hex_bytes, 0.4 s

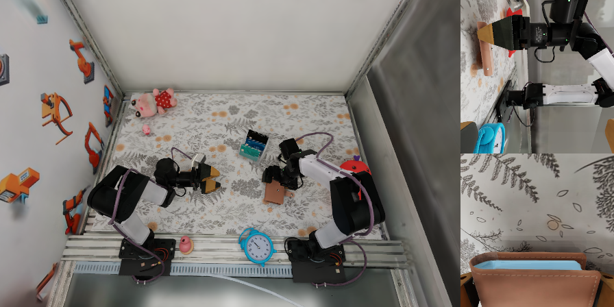R 172 922 369, -29 96 3, 94 29 -16, 78. L -59 805 338, 100 1 -2, 1 -100 2, 92. Camera 946, -1 87 48, 100 1 0

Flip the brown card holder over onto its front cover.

8046B871FB897EA814376800800800800800800006
